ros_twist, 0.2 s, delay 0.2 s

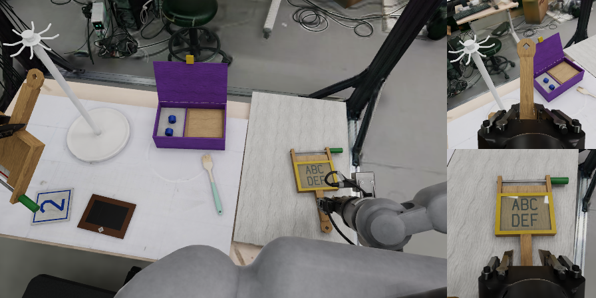R 311 -78 59, 43 9 -90, 20 -98 0, 42. L 253 615 395, 71 -22 -67, -42 -90 -15, 22. Camera 6 173 872, 46 7 -88, 15 -99 0

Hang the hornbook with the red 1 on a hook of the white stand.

right_twist: {linear: {x: 0.000, y: 0.000, z: 0.000}, angular: {x: 0.00, y: 0.00, z: 0.00}}
right_gripper: {position: 0.042}
left_twist: {linear: {x: 0.027, y: 0.089, z: -0.042}, angular: {x: -0.27, y: -0.32, z: 0.04}}
left_gripper: {position: 0.000}
